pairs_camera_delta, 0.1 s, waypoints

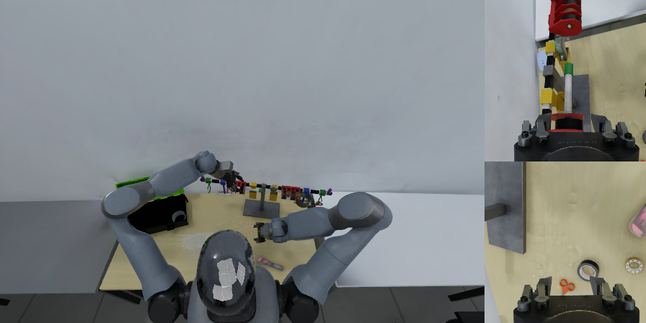R 66 390 1096, -30 35 88, -1 93 -37, 54. L -1 134 1090, 54 45 71, -13 88 -46, 59. Camera 1242, -3 -68 -74

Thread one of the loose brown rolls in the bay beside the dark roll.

R: position x=-10 y=+50 z=+6 rotation rx=-7.1 ry=+1.3 rz=-1.1 grip=+2 | L: position x=-3 y=-4 z=+1 rotation rx=+0.4 ry=-0.9 rz=-0.6 grip=+1
